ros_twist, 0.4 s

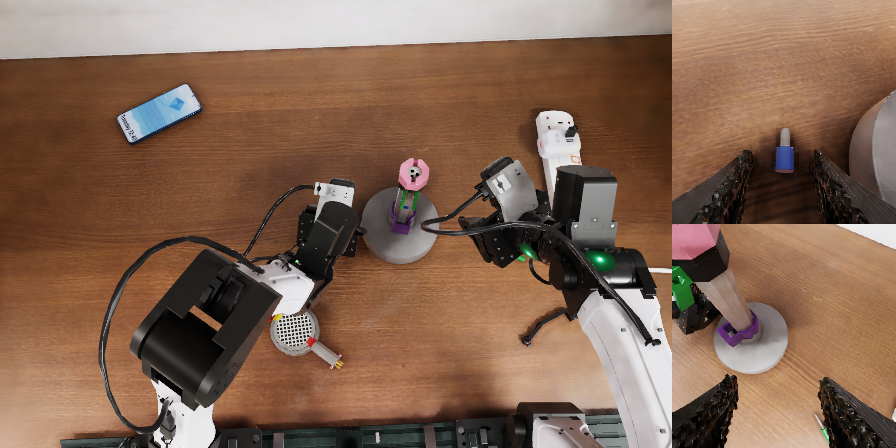R 317 -192 176, 59 39 -71, 55 -84 -1, 54. L 394 19 14, 75 -19 -64, -24 -97 0, 45. Camera 33 24 906, 35 0 -94, -4 -100 -1

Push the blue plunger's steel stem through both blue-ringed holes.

right_twist: {linear: {x: 0.000, y: 0.000, z: 0.000}, angular: {x: 0.00, y: 0.00, z: 0.00}}
right_gripper: {position: 0.055}
left_twist: {linear: {x: -0.002, y: -0.001, z: 0.008}, angular: {x: 0.00, y: -0.01, z: 0.00}}
left_gripper: {position: 0.000}
